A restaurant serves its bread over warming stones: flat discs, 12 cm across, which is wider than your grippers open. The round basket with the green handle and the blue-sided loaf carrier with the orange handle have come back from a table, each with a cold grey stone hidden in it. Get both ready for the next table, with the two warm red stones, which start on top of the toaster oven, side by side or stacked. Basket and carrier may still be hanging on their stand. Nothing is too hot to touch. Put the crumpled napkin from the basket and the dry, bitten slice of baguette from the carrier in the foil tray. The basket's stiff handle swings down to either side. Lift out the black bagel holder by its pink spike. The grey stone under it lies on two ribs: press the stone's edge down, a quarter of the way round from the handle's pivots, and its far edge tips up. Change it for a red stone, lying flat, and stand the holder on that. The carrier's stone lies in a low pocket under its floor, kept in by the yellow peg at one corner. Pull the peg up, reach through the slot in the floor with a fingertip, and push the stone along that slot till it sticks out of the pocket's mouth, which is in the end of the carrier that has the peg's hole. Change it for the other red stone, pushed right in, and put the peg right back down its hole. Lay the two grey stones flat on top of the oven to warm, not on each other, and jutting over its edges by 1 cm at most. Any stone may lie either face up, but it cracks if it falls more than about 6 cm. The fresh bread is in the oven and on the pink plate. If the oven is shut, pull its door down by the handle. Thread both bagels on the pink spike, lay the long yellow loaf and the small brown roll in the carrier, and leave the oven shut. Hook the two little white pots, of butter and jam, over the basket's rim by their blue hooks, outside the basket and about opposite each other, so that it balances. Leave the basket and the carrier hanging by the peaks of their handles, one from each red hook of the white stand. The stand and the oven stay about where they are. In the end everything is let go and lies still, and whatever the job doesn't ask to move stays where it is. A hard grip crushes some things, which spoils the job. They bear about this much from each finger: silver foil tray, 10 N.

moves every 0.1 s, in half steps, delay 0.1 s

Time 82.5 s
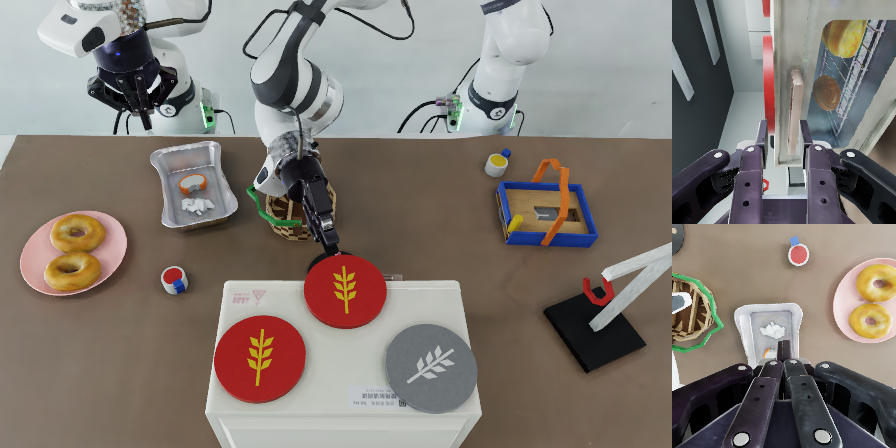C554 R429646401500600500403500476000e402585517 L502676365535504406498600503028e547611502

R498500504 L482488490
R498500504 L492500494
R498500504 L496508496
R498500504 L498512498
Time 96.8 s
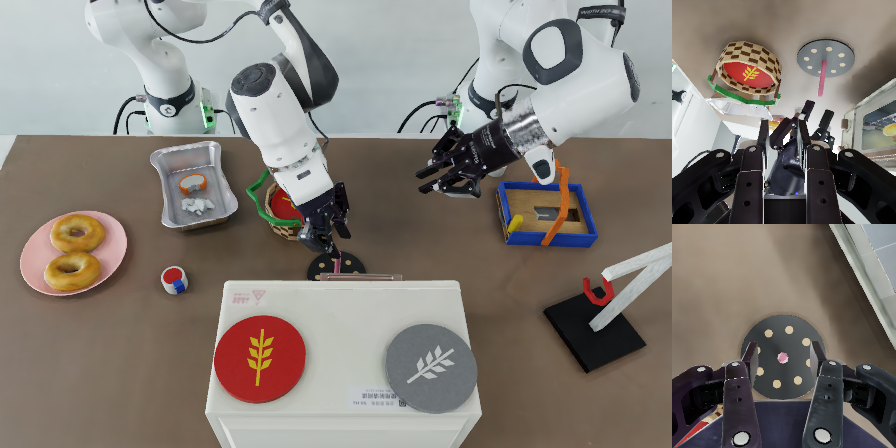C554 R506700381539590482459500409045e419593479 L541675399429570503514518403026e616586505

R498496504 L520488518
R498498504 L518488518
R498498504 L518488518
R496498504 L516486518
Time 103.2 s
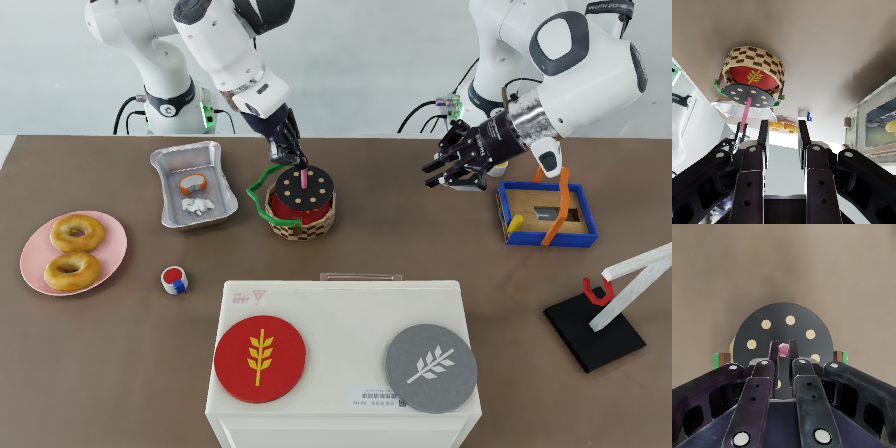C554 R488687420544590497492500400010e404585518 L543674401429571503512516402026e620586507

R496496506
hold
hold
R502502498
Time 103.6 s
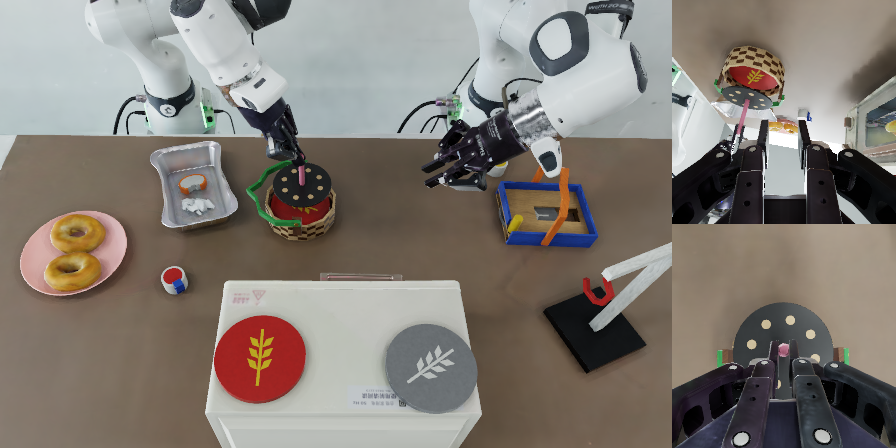C554 R487687421544590496492499400010e403585519 L543674401429571503512516402026e620586507

R502502498
R502502498
R502502498
R502502498
R502502498
R504502498
R504502498
R504502496
R504502496
R500508496
R496514496500500502490
R494524496
R494534496
R494540496
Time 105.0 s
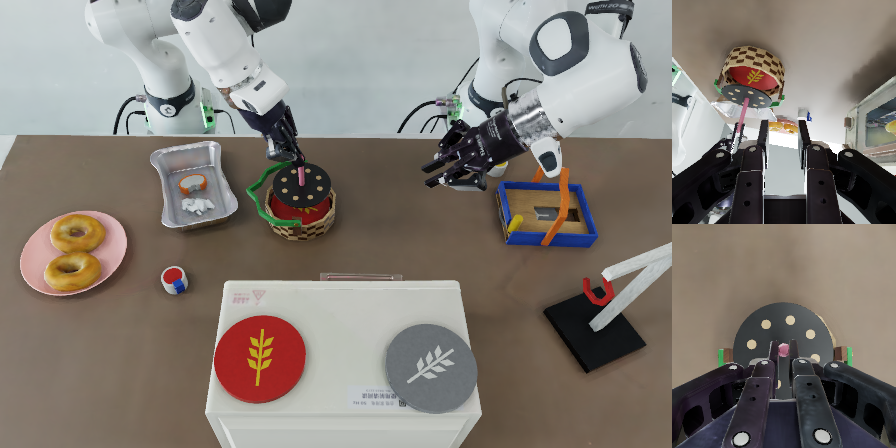C554 R487688422543590497492500400010e403585519 L543674401429571503512516402026e620586507

R496544494
R498542494
R500540496494498500490
R502528496494498500490
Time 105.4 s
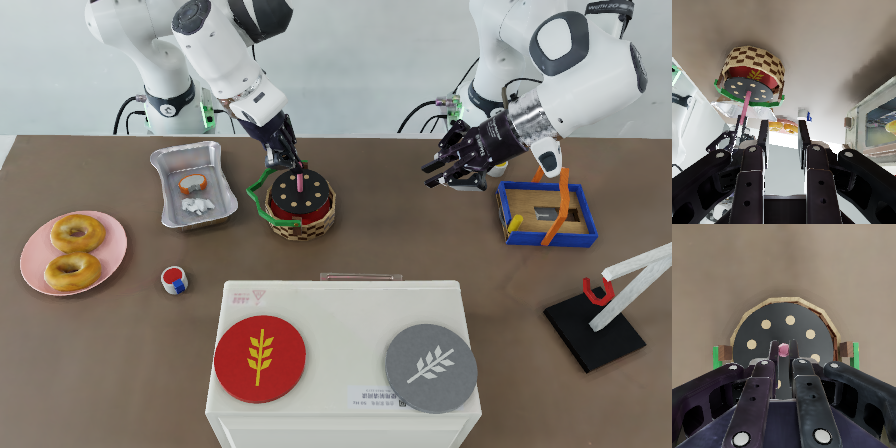C554 R486694421543590498491502400010e404585516 L543674401429571503512516402026e620586507

R502518498494498500490
R500510498494496500490
R500506498492496500490
R500504498492496500490
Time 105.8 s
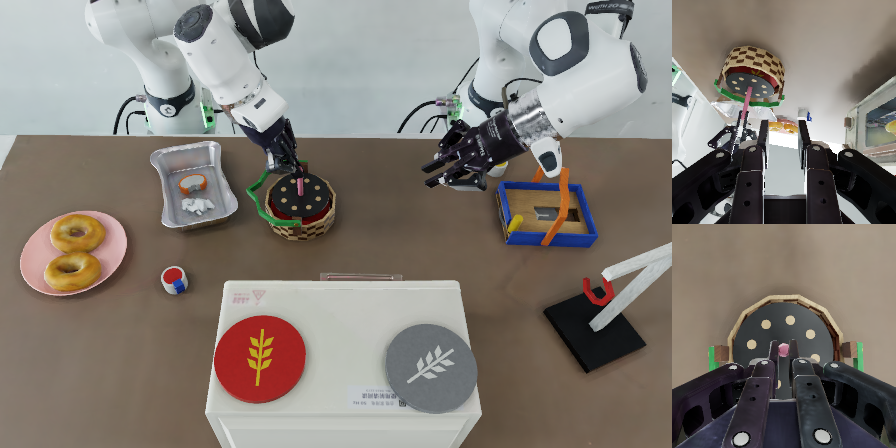C554 R486696421543590498491502400010e405585514 L543674401429571503512516402026e620586507

R500504498494498500490
R500504500
hold
hold
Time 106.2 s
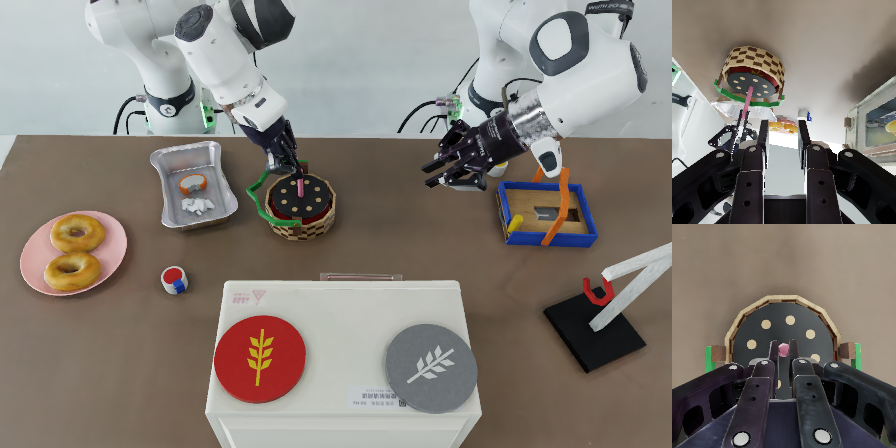C554 R486696421543590496492500400010e405585514 L543674401429571503512516402026e620586507

hold
hold
hold
R500506500 L506506502496516496514
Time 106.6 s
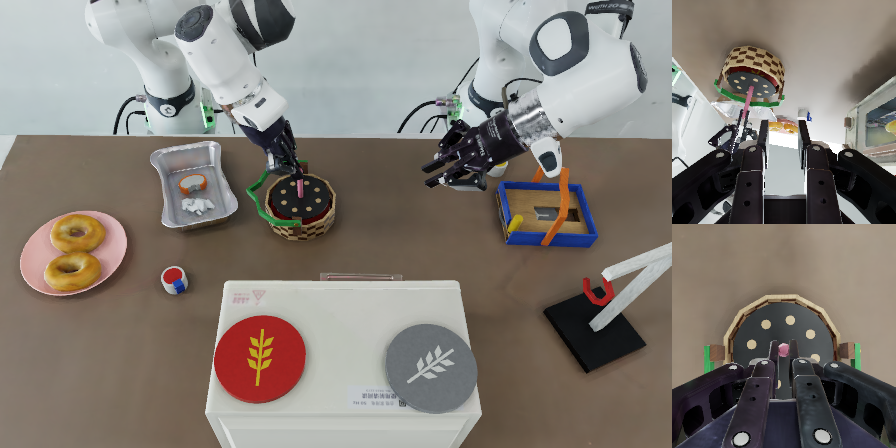C554 R486696421543590496492499400010e405585514 L543674401429571503512516402026e619586507

R500512498 L512510504490530490514
R500520498 L526522504482556478514
R500528498 L538532503477576466500
R502532498 L546538499473590458500
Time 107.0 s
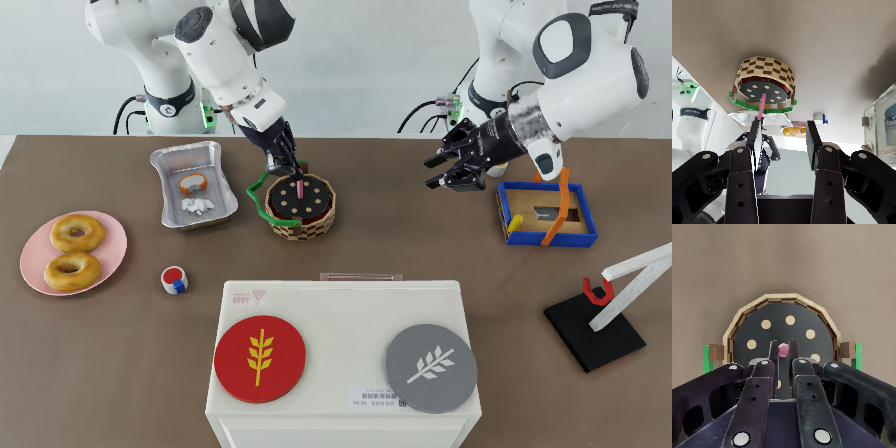C554 R486698421543590495492499400010e405585514 L546675404435575514489509401040e616586504

R502534498 L550542495471598453500
R502526496 L550544493473602454500
R504516496 L552544493477604456500
R504508496 L554542493483606458500
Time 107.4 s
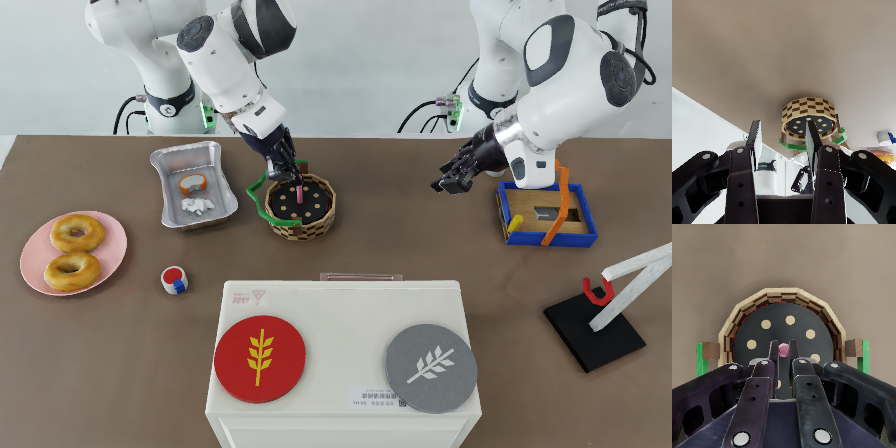C554 R485702421543590495492499400010e406585512 L552681405462588529441501419040e606587498

R504502498 L556540495489608460500
R504500498502500498530 L558536495495608460500
R504500498502500498530 L558534495499608460500
R504500496502500498530 L558532493505608462500
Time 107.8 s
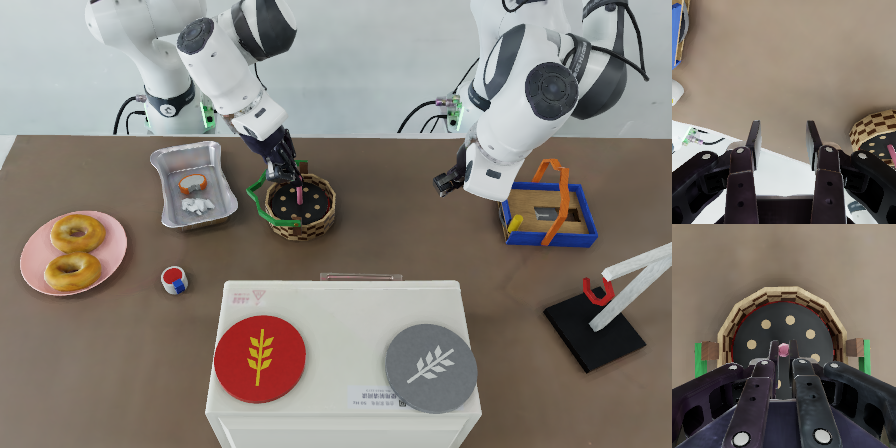C554 R486702421543590496492499400015e406585511 L558687406493593536410510457040e596588493

R504502496502500500519 L558532493509608462500
R502480496502500500507 L558530493515608462500
R502458496 L558528493519606460500
R502428498 L556526495525606460500
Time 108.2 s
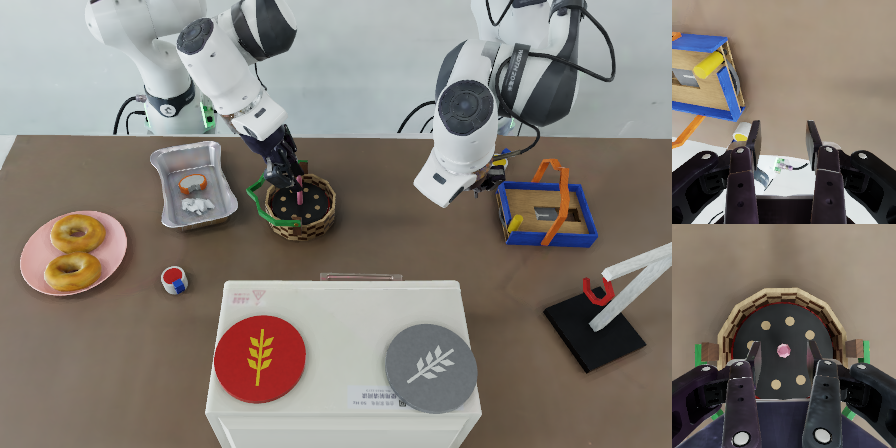C554 R486701421544590495492499400040e406585512 L567693408533588533406528519040e587591489

R496404500 L556526495529604460500
R488404504 L556528497533602459500
R478414506 L558530501537600459500
R474444508500502506500 L558530501541598457500
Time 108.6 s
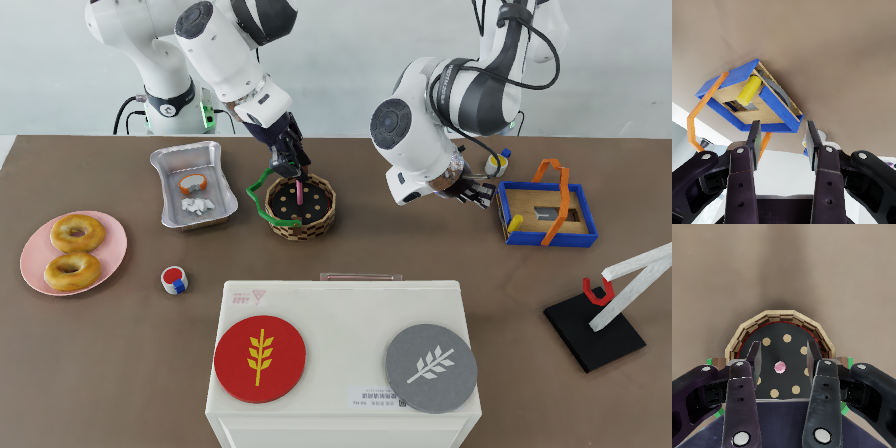C554 R489689420546589497493500400040e405585515 L574698407564573521437536569040e580594488

R472470508500502508500 L556530501543598455500
R472486506502502508500 L552532499545596455500
R472492504502504508500 L548534499547594453500
R474492504502504508500 L544534499545588457500
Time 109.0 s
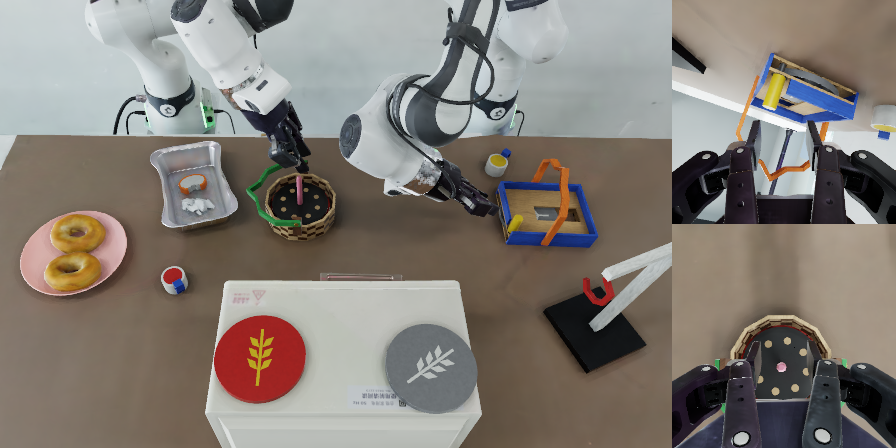C554 R489686420546589496494499400040e403585518 L583702409585552502484523596040e576595489

R474492504502504508500 L538532497543580461500
R478490504502502506500 L528526496533564471500
R486490504 L520518494524550478500
R492492504 L508510494512534490500
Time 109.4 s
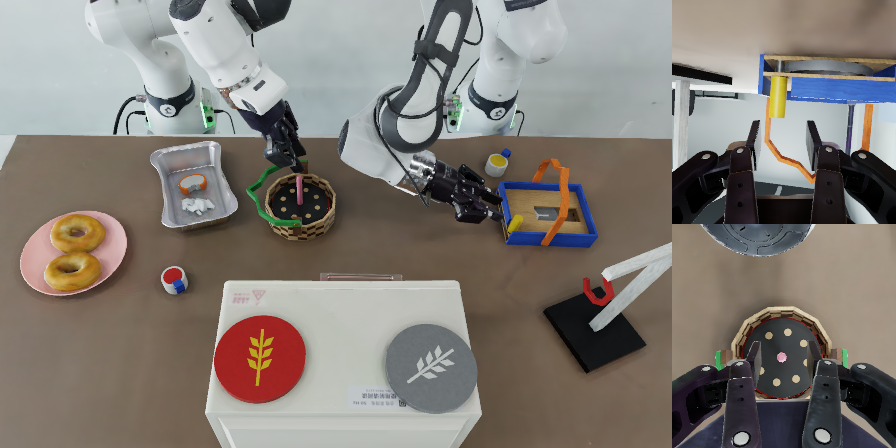C554 R487686420544590497492500400040e403585519 L588706409591538484516504599040e574595490

R498496502 L500504492504522496500
L494500492500516502500
R500504500 L492498490498514502500
R500506500 L492498490498512504500
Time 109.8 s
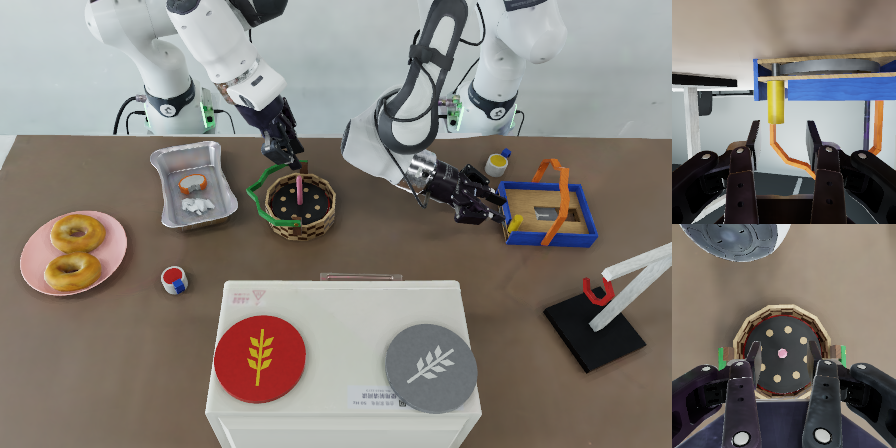C554 R486685421543590497492500400040e402585520 L589707410592534479523498597040e574595490

R500506500 L492498492498512504500
R500506500 L494498496498510504500
R500506500 L498496500498506504500
R500506500 L502494504
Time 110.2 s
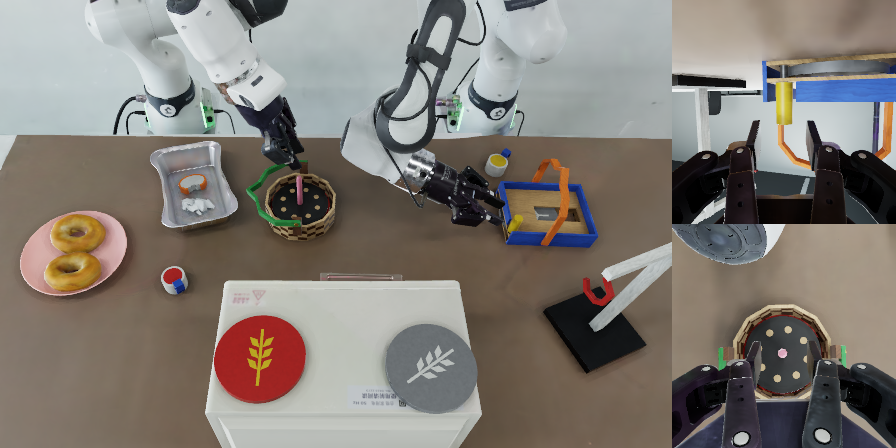C554 R486685421543590497492500400040e402585520 L588708408590535474528498596040e575595491

R500504500 L502496504
L502498502
hold
hold
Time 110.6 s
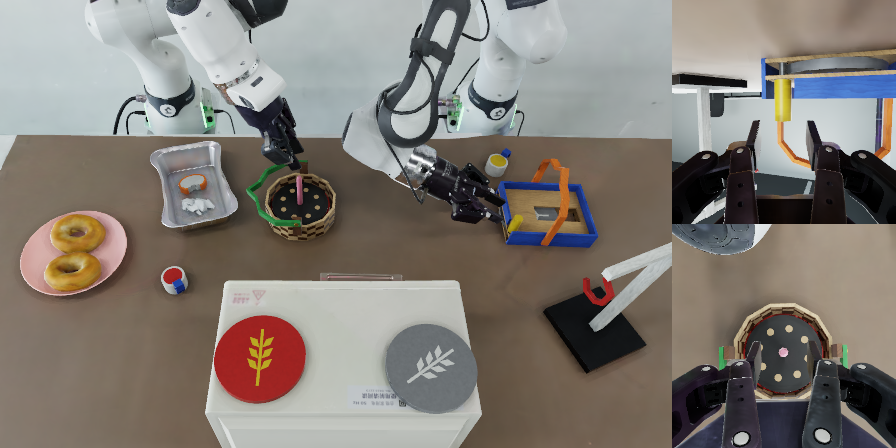C554 R486685421543590497492500400040e402585520 L588707409589536474529499596040e576594492

L502504498
L502504496
L502502496
L500502496
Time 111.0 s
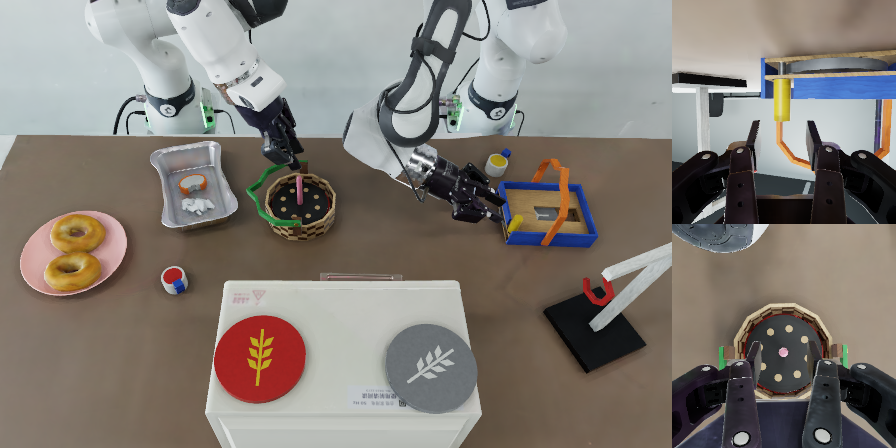C554 R486685421543590497492500400040e402585520 L589707409589536474528500596040e577594492

hold
hold
hold
L518510492
L538518485
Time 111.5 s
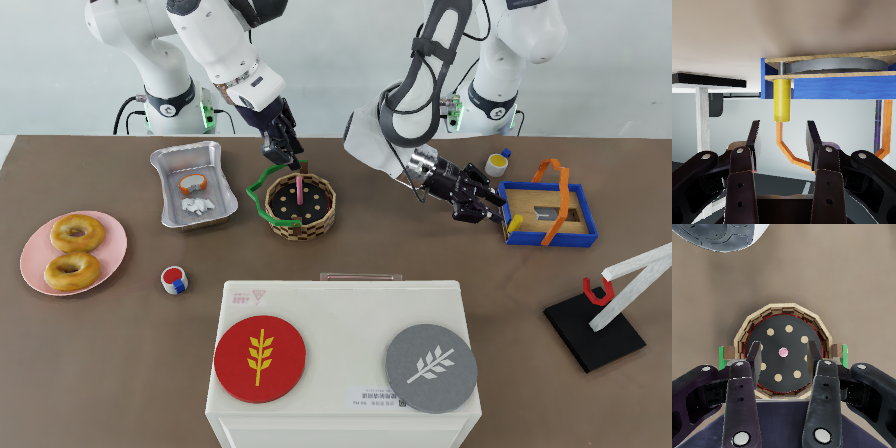C554 R486685421543590497492500400040e402585520 L589707409589536474528500596040e577594491

L552524483
L560526483
L544520489
L524512494
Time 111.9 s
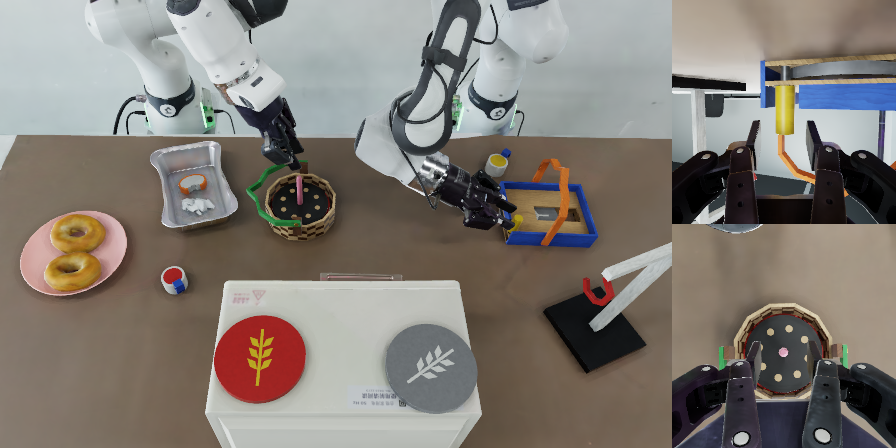C554 R486685421543590497492500400040e403585520 L596710406589536474528500596040e578594490

L508506498
hold
L502502500498500498460
L502504500498500498460
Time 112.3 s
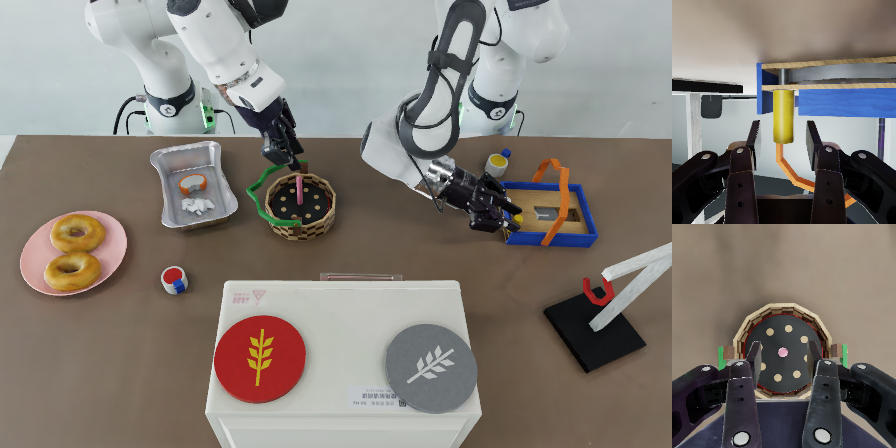C554 R486686421543590497492500400040e403585520 L597710406589537474528500596040e578594489

L502502500500500498460
L500500500500500498476
L500500500500500498483
L500500500500500498483
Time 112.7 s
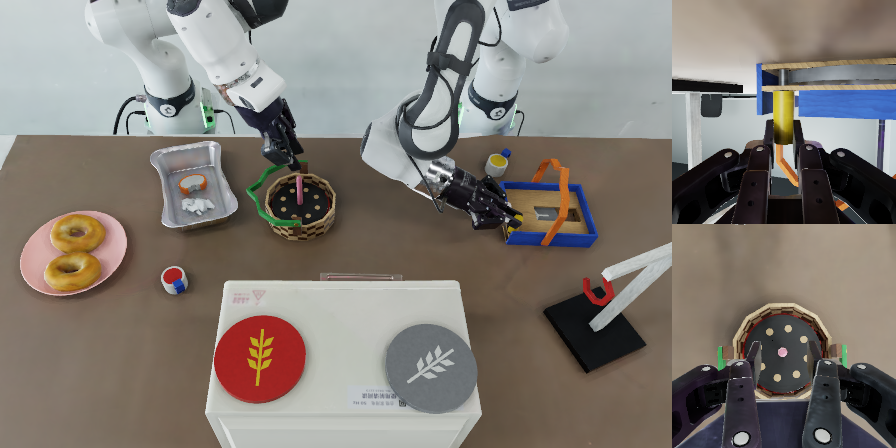C554 R486686421543590497492500400040e403585520 L597710406590536474528500596017e578594489

L500486500500500498483
L500472500
L500450500
L500428500
L498402500502500504490
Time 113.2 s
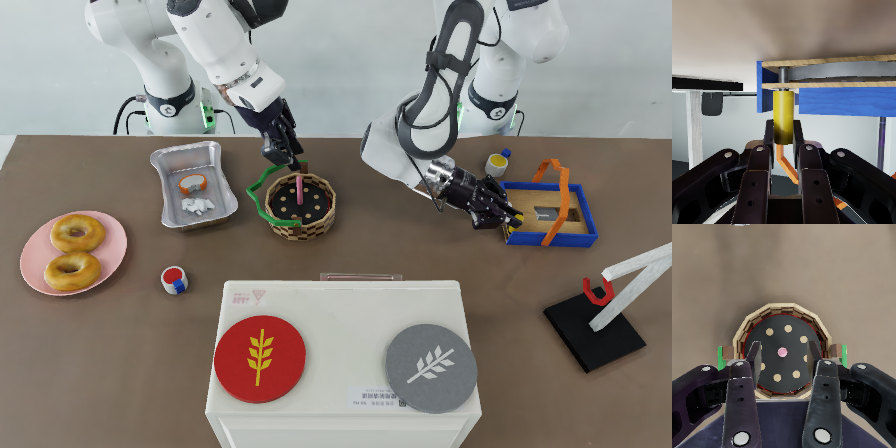C554 R486686421543590497492500400040e403585520 L597709406590535473528500596017e579593490

L496384502504500510490
L482406504514500528490
L472434510519502546490
L458470515527500566490
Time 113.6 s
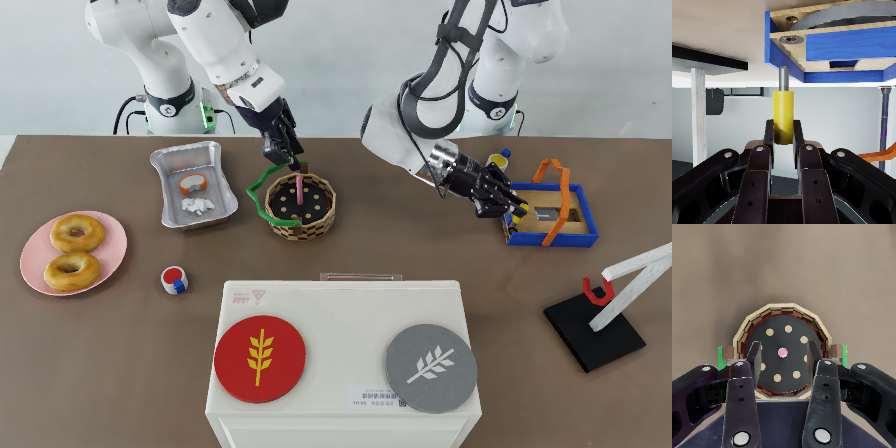C554 R486686421543590497492500400040e403585520 L595697404587541473529501596017e588589495

L448498519533500583490
L440514521536502591490
L434518521536504593490
L420524523534506593490
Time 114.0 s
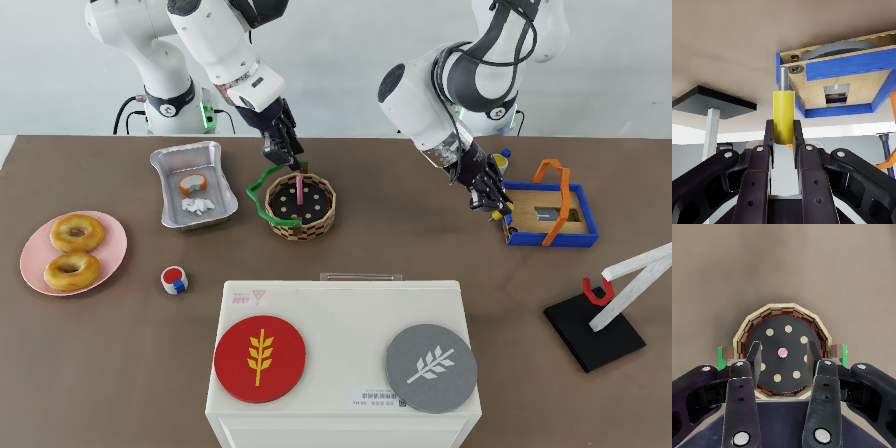C554 R486686421543590497493500400040e403585520 L587699404567572481529498596017e600586499

L408528524532508593490
L390532526532510591490
L380536526530510591490
L374536522529512588490
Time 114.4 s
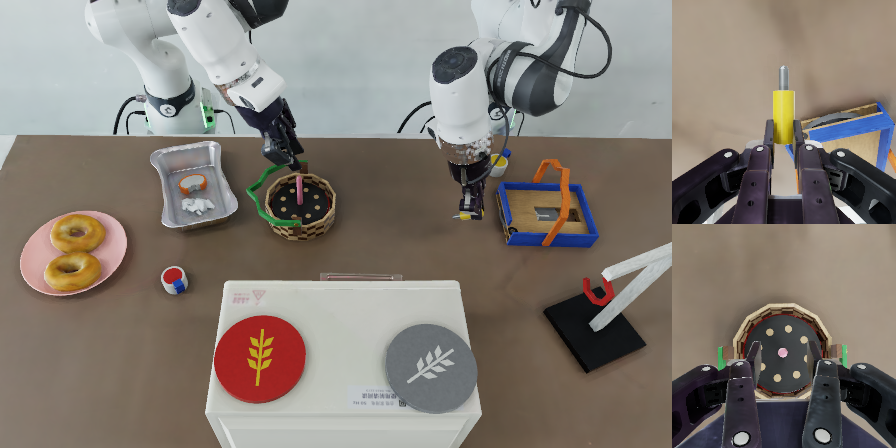C554 R486686421543590497493500400040e403585520 L571707407521598497534495594017e607586501

L372536518527512588490
L390534510523512576490
L406532500517510564490
L436538493509508542490
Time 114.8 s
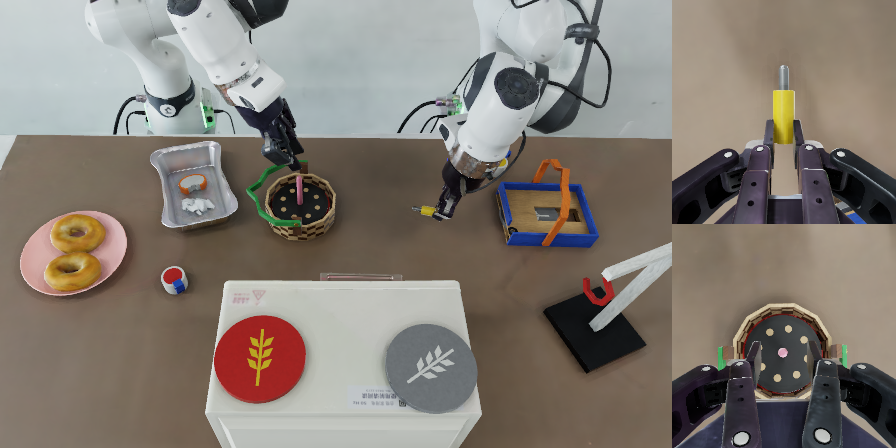C554 R486686421543590497492500400040e403585520 L554713411479597512539497592017e604586498

L456544487504506526490
L470538481500504514490
L476530480498504508490
L478520480496504506490
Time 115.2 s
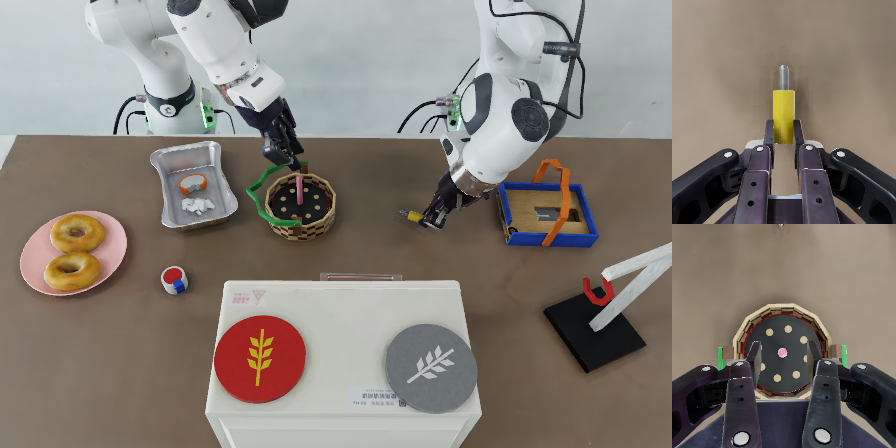C554 R486685421543590497492500400040e403585520 L551721412471595515540497592017e597588494

L478512482496504506490
L476500484496502508490
L476494484496502508490
L476488486496504510490
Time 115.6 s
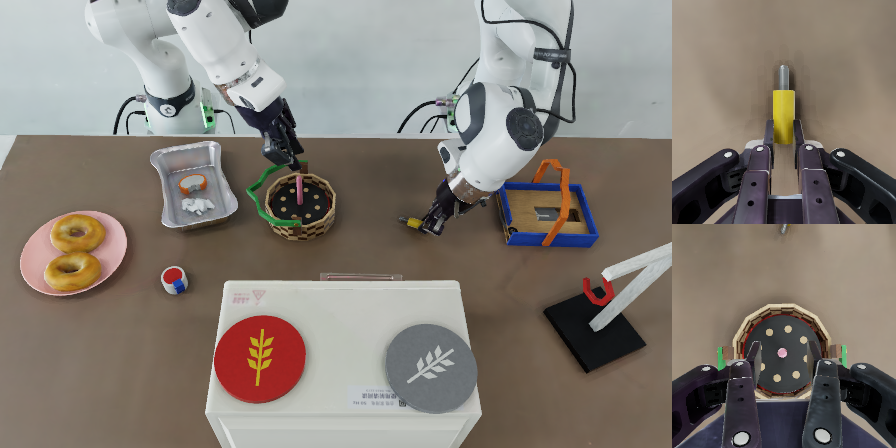C554 R486685421543590497492500400040e403585520 L552725411473595515540497592017e593589492

L476486486496504510490
L476486486496504510490
L476488486498502510490
L480490488498502506490
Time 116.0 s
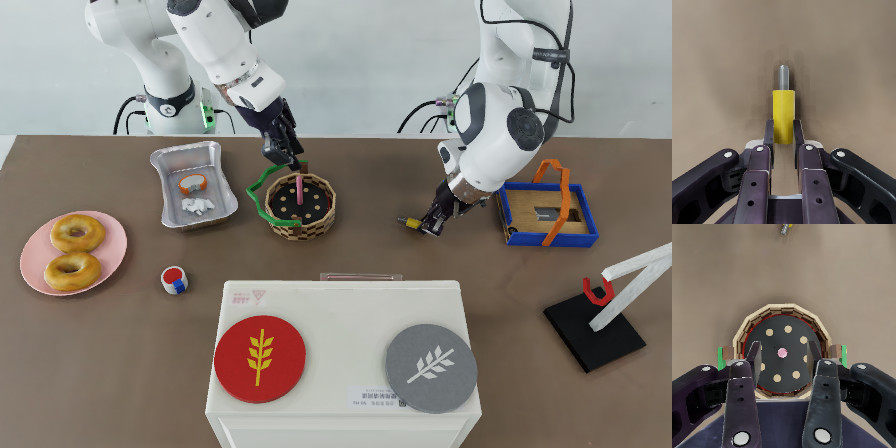C554 R486685421543590497492500400040e403585520 L550724411470594514541499591017e592589492

L488494492
L496498496
hold
hold
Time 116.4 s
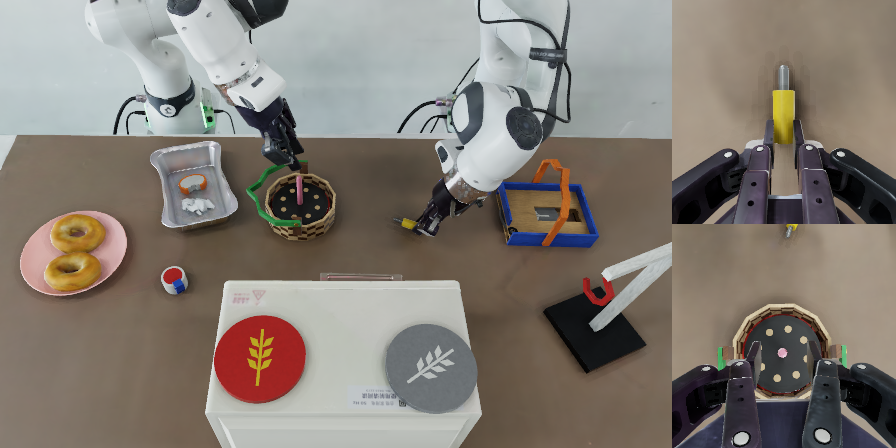C554 R486685421543590497492500400040e403585520 L548723409469594513541501591017e592589492

L504500502
hold
hold
hold
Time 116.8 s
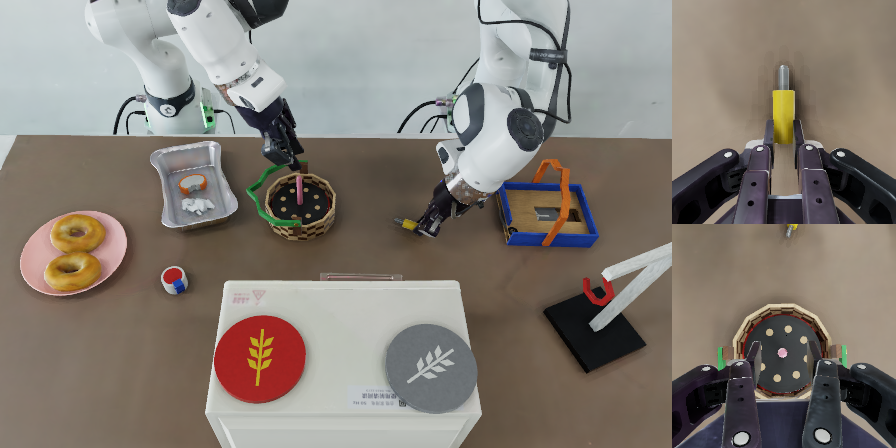C554 R486685421543590497492500400040e403585520 L549723409469594513541500591017e592589492

hold
hold
hold
L500498502500500502519
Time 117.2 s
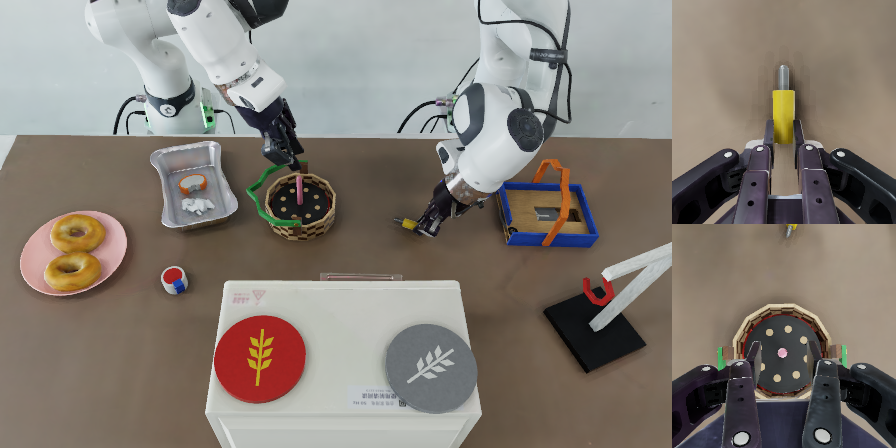C554 R486685421543590497492500400040e403585520 L549723410469594514541500591017e592589492

L500498502500500502519
L500498502500500500519
L500500502500500500512
L508476498
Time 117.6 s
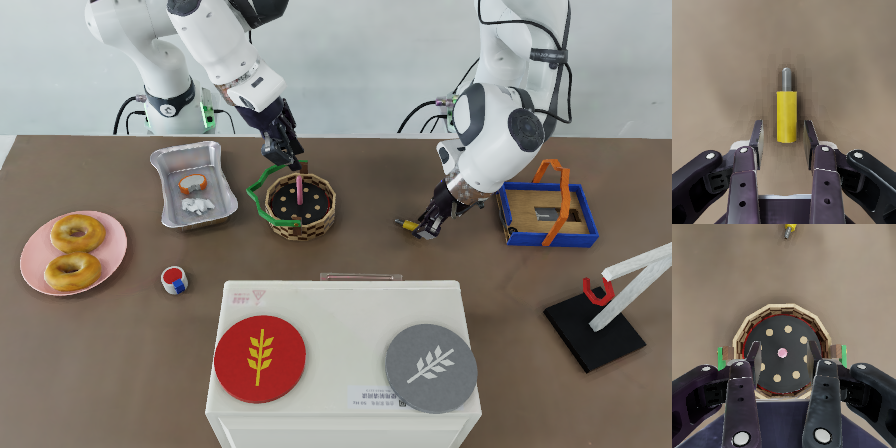C554 R486685421543590497492500400040e403585520 L549723410469594514541500591036e592589492

L516452494
L530418487500496500464
L540388485502490500464
L558362473506468496464
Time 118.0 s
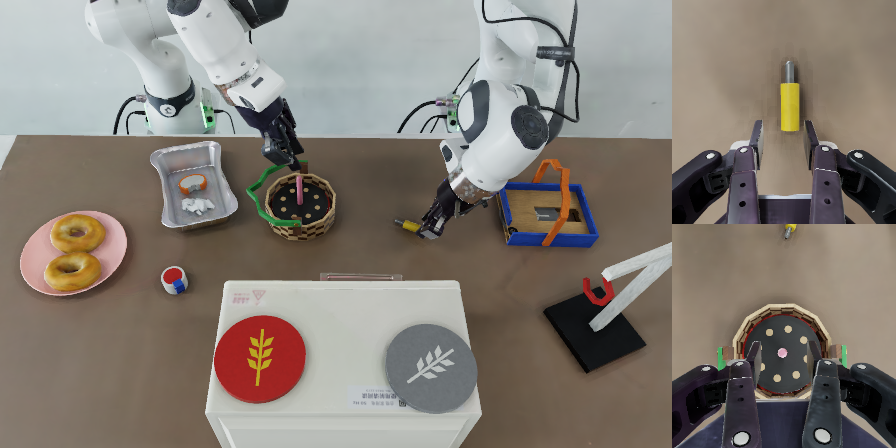C554 R486685421543590497492500400040e403585520 L552717407471595514541499591021e596588494

L573348463510450494479
L587342451512434490495
L597344446514424486500
L617360450516414480500
